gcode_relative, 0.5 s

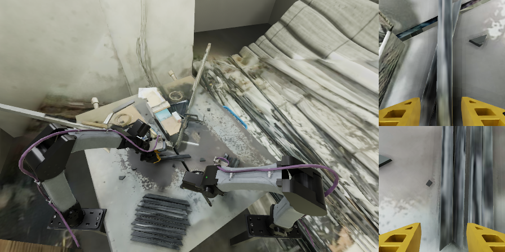R 167 -171 67, 53 -24 -81, -40 -92 1, 37. L 289 104 40, 8 -57 -82, -99 -13 -1, 33. Camera -128 -54 804, 62 1 -78, 3 -100 1

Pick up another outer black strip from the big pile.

T1 G91 G1 X-22.1 Y24.9 Z29.2 A0.3 B0.0 C20.4 S37.8
T2 G91 G1 X0.0 Y-0.2 Z-0.8 A0.1 B-0.1 C0.0 S32.4
